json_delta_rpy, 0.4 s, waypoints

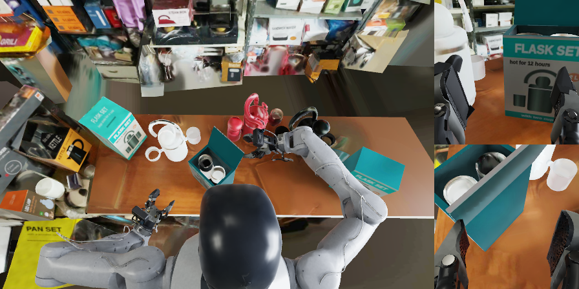R 476 -73 307, 5 92 -40, 100 -6 -1, 78. L 281 263 230, 81 -53 26, -55 -84 0, 75. Camera 54 25 1272, 41 2 -91, 1 -100 -1

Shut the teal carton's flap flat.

{"right": {"position": {"x": -43.5, "y": 47.1, "z": 31.1}, "rotation": {"roll": 2.5, "pitch": -0.3, "yaw": 10.9}, "grip": 0.64}, "left": {"position": {"x": -0.1, "y": -0.2, "z": 0.1}}}
